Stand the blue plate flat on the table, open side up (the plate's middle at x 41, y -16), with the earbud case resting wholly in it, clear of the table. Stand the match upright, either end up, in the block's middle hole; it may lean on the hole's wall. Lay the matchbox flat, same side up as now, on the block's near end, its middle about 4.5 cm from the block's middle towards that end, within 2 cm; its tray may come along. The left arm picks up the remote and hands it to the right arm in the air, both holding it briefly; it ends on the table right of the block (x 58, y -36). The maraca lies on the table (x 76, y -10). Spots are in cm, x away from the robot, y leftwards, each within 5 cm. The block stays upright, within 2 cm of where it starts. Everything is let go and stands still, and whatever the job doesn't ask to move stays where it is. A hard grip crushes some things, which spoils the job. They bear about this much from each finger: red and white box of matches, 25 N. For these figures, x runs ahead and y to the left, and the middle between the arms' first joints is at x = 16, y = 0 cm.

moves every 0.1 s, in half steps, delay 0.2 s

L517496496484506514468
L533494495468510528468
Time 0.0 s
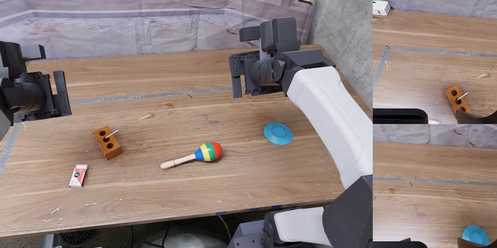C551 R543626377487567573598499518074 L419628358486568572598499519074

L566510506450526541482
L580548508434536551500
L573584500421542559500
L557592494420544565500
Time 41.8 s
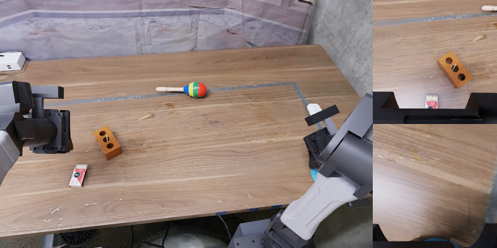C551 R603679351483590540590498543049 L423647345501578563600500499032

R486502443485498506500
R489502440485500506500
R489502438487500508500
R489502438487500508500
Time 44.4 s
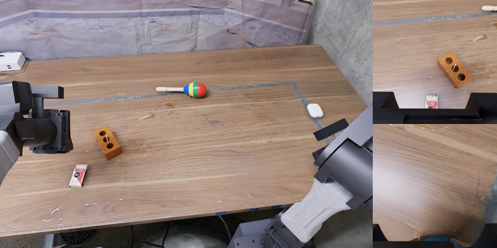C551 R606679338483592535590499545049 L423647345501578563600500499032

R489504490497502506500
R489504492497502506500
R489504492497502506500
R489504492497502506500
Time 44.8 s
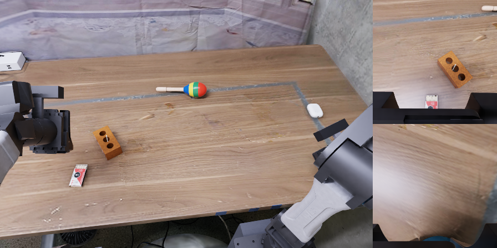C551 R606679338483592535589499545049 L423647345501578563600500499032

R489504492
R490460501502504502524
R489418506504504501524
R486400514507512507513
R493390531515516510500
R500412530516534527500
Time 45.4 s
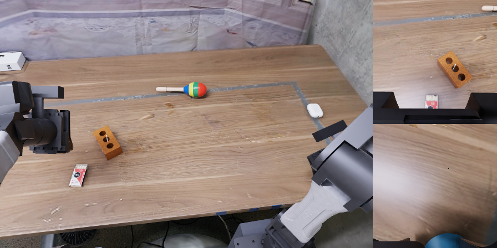C551 R602675334479593530590506544075 L423647345501578563600500499032

R495434518516548545500
R504446503520562555500
R508450497524570560500
R512452498528572559500
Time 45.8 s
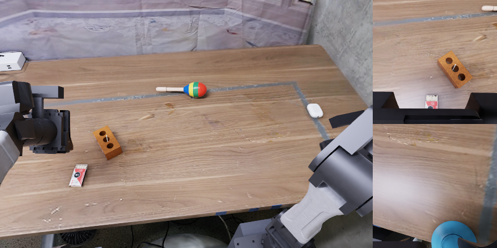C551 R602665333474590535595517528074 L423647345501578563600500499032

R516454500532574555500
R514466500534576556500
R513476496534576556500
R517484494537576554500
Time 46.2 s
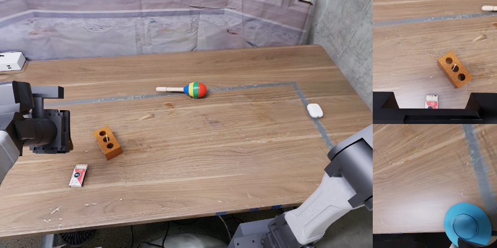C551 R602662326465580549591542496074 L423647345501578563600500499032

R517492492539578554500
R523500491539578550500
R534502489540580544500
R542510486543580539500
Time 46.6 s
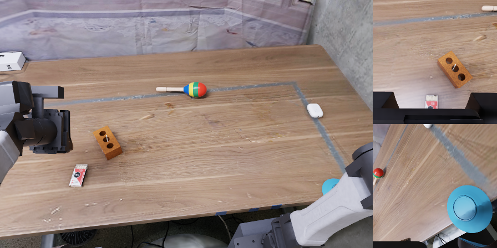C551 R602662319470561574562571467074 L423647345501578563600500499032

R549518483541582534500
R557532482542582532500
R567544482538580528500
R567546496532568517500
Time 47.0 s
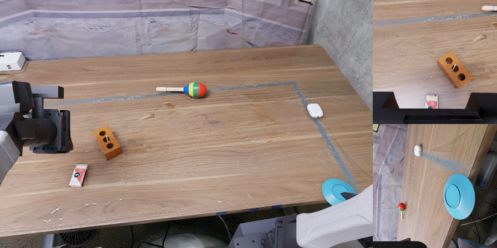C551 R601664314489540591521590463074 L423647345501578563600500499032

R562544507523556509500
R560530521513538494500
R561520523506524485500
R563516525503516478500
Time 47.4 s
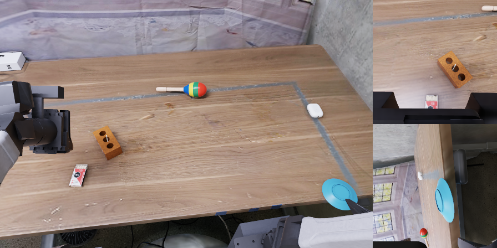C551 R602670314512527596489596474074 L423647345501578563600500499032

R558512529501510476500
R555508526501508476500
R555504524501506476500
R551500522501506476500
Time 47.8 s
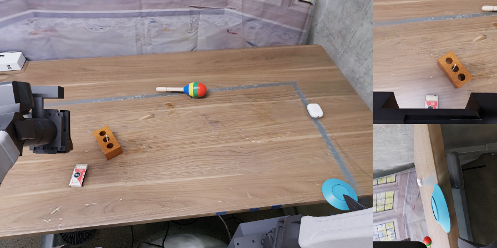C551 R604673318516526595484596476074 L423647345501578563600500499032

R547496523504504474500
R544492519504504474500
R542490514506502475500
R541486508506502475500
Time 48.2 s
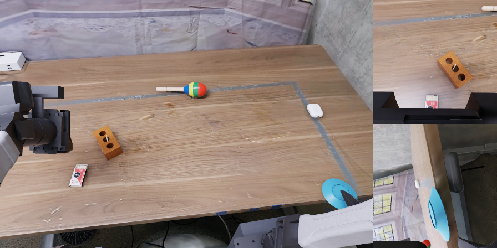C551 R604675322517528595483595475074 L423647345501578563600500499032

R539484508506502475500
R537484507506500475500
R535484507506500475500
R536484505506500475500
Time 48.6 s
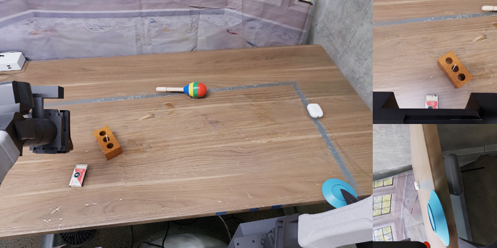C551 R605676323518528594483595475074 L423647345501578563600500499032

R536484503505500477500
R534482503505500477500
R534482505505500477500
R534484503505500477500
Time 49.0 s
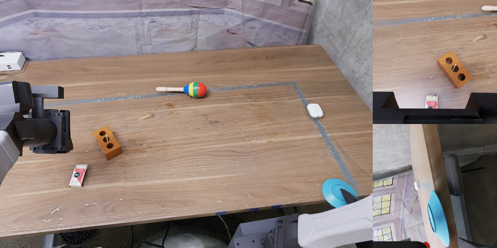C551 R605676323518528594484595475074 L423647345501578563600500499032

R530490500503500480500
R523496497502500488500
R514498498499500492500
R506500499
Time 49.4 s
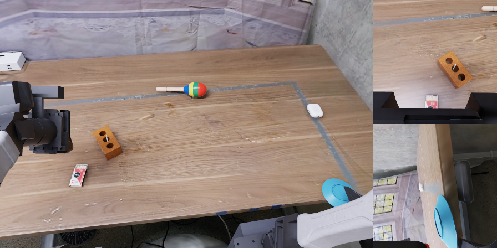C551 R608674324519524595491597477074 L423647345501578563600500499032

hold
hold
hold
R498502500500500502460
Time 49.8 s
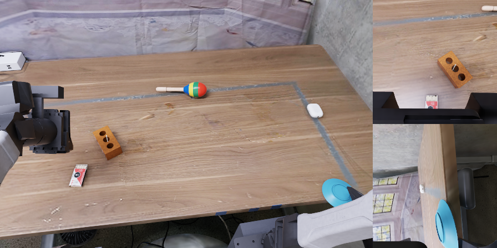C551 R610673324520523595494597477074 L423647345501578563600500499032

R498502500500500502460
R498502500500500502460
R498502500500500502462
R498502500500500502484
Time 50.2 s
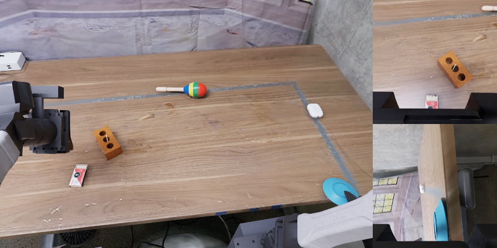C551 R610673324520523595494597477027 L423647345501578563600500499032

R498502500498500502491
R496506499498500502492
R496506499496500501492
R507474505
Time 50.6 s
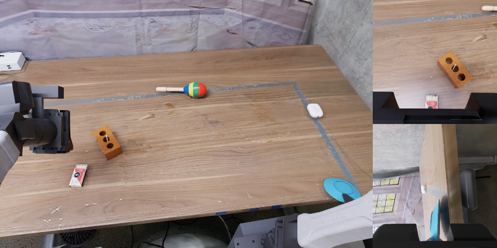C551 R610673324521522595494598479008 L423647345501578563600500499032

R518444513496504499492
R513432524494504501493
R500438530495504505495
R485450534491500521500
